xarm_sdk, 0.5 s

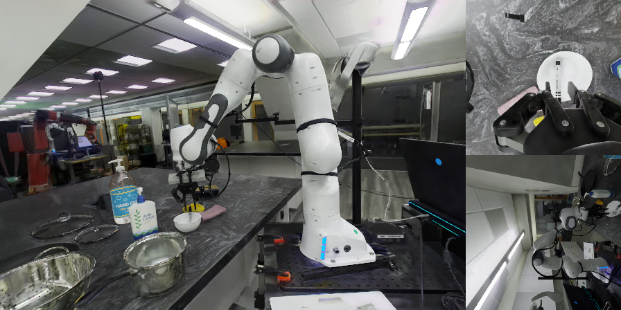R 491 -151 96, 1 -9 -100, 97 25 -1, 36. Camera 184 736 443, 12 -98 -15, -99 -11 -8
arm.set_servo_cartesian([491.3, -150.9, 95.7, -179.5, 5.1, 104.3])
arm.set_gripper_position(341)

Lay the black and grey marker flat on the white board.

arm.set_servo_cartesian([497.2, -156.2, 87.3, -180.1, 5.9, 103.6])
arm.set_gripper_position(339)
